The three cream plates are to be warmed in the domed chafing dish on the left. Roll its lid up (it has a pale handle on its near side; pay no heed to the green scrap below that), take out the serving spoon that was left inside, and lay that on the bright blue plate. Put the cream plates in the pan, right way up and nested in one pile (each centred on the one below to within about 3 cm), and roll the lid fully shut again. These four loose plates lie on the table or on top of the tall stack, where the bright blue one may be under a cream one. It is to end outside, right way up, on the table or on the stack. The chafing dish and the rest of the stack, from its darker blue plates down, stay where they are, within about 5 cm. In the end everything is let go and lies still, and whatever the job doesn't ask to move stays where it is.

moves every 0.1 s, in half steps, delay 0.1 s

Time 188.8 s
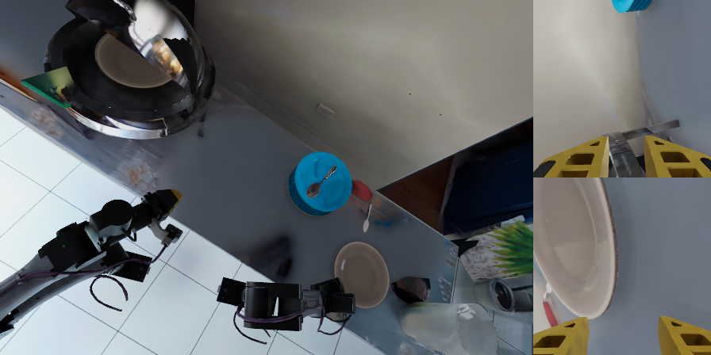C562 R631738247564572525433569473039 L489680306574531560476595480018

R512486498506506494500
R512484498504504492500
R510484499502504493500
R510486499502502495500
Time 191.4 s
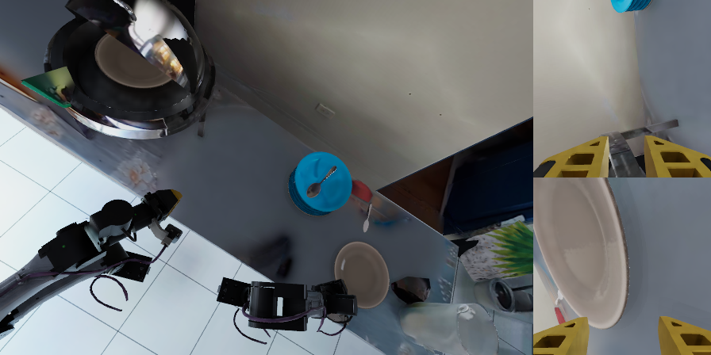C562 R636739247567570526434571477039 L489680305574532560475595480018

R539536497
R534526501
R534520505
R533522510
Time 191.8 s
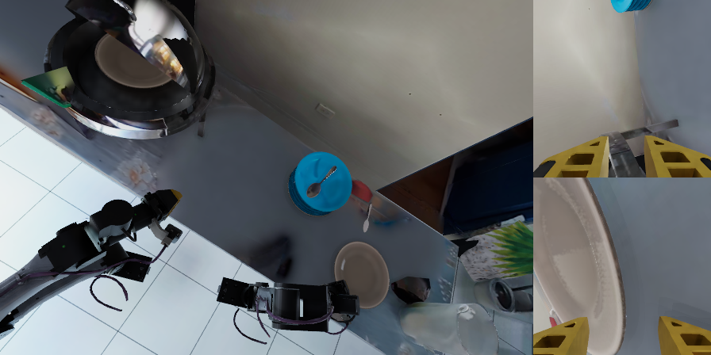C562 R641743246567570525434572477039 L489680306574532560475595480018

R533522510
R528520514
R523518511
R518520509
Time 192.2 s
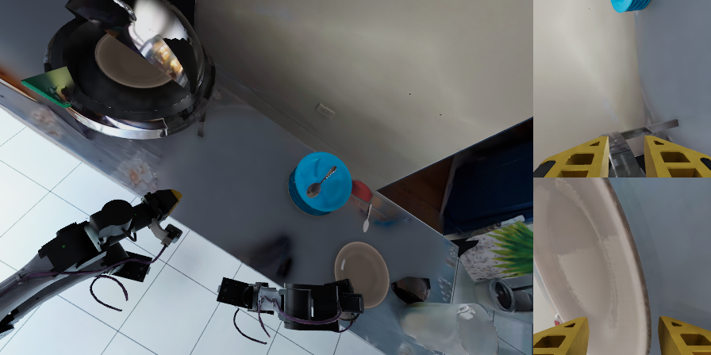C562 R646744248568568527436573478039 L489680306574532560475595480018

R513522506498502505500
R515520506495502504500
R515518506495502504500
R516516503495502504500
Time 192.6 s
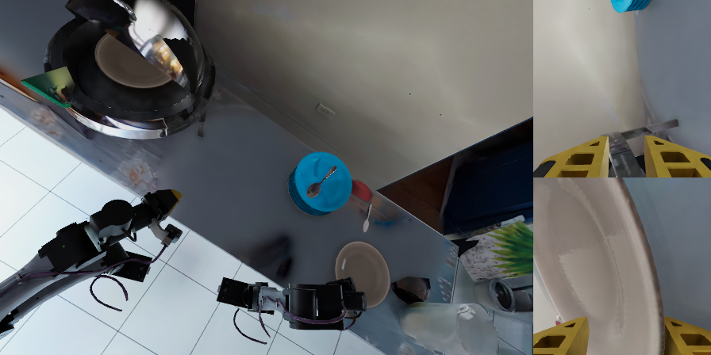C562 R649744249568568527435573478039 L489680306574532560475595480018

R509518501495502504500
R504518499495504504500
R498520501495502504500
R498520501495502504500
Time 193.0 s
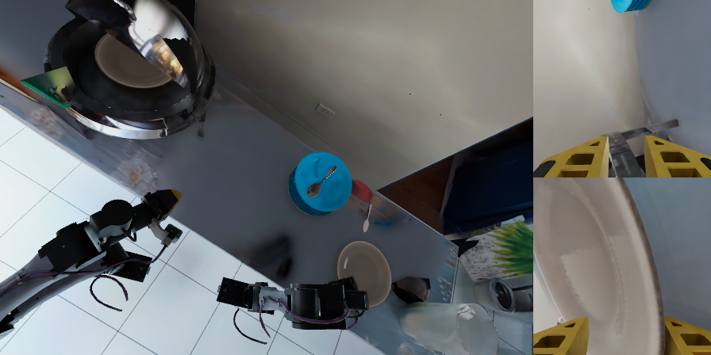C562 R651744249568568527436573478039 L489680306574532560475595480018

R498522501496502506500
R497520499496502506500
R499516498
R499512496
